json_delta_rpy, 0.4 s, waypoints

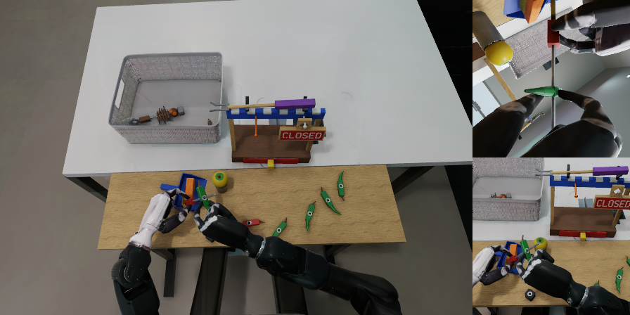R 387 83 157, 89 41 -21, -26 82 51, 14, tips 2 94 165, 2 130 184, -10 96 122, -27 101 119, -48 106 117. L 413 134 95, 33 -81 -49, 93 17 33, 15, tips -4 106 163, -3 143 171, 7 109 114, 24 112 115, 42 111 114. Camera 146 -12 862, 45 2 -89, -4 -100 -4

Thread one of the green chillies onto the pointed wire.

{"right": {"position": {"x": 0.4, "y": 0.1, "z": -2.0}, "rotation": {"roll": -0.3, "pitch": 0.7, "yaw": -0.1}, "grip": 0.37, "index": {"index_x": 0.0, "index_y": 0.8, "index_z": 0.2}, "ring": {"ring_x": 0.0, "ring_y": 0.0, "ring_z": -0.1}}, "left": {"position": {"x": 0.5, "y": -1.9, "z": 1.3}, "rotation": {"roll": 0.1, "pitch": -0.2, "yaw": -0.5}, "grip": 0.00, "thumb": {"thumb_x": 0.0, "thumb_y": -0.2, "thumb_z": 0.1}, "index": {"index_x": 0.0, "index_y": -0.2, "index_z": 0.0}}}
